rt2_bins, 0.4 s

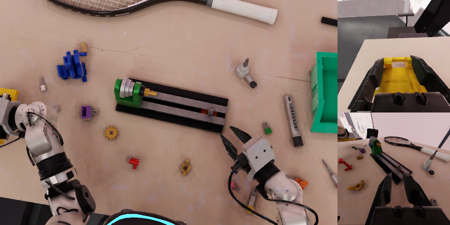R 306 -100 68, 62 74 -26, 78 -63 4, 24. L 231 429 68, -6 93 -37, 100 5 -2, 56. Camera 81 -19 936, 27 6 -96, 22 -98 0

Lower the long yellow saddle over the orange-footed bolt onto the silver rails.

0 131 120 127 124 133 141 181 143 87 147 134 133 74 208
